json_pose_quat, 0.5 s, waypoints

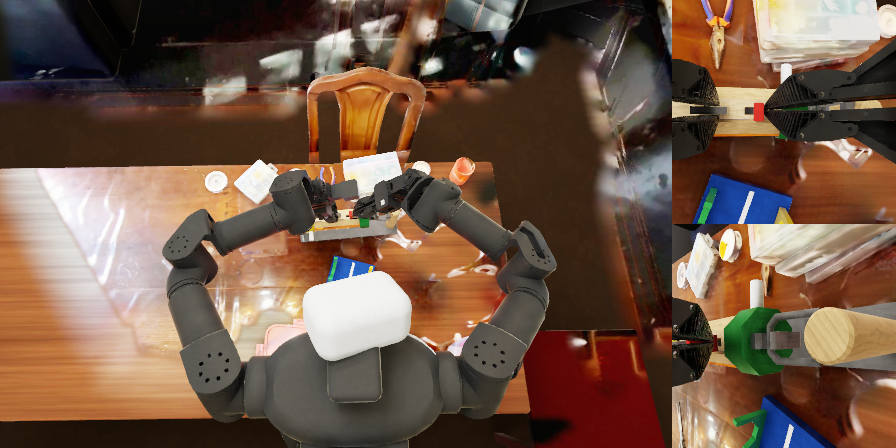R 477 -42 150, -4 63 -78, -100 -6 0, 0. L 471 21 148, 8 -33 -94, -100 -6 -6, 7. Camera 28 25 1325, 33 0 -94, -2 -100 0
{"right": {"position": [0.477, -0.042, 0.150], "rotation": [0.227, -0.687, 0.646, 0.242], "gripper": 0.000}, "left": {"position": [0.471, 0.021, 0.148], "rotation": [0.092, 0.713, -0.680, 0.143], "gripper": 0.007}}

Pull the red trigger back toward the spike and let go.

{"right": {"position": [0.475, -0.029, 0.150], "rotation": [0.227, -0.688, 0.645, 0.244]}, "left": {"position": [0.471, 0.022, 0.148], "rotation": [0.091, 0.715, -0.679, 0.141], "gripper": 0.000}}
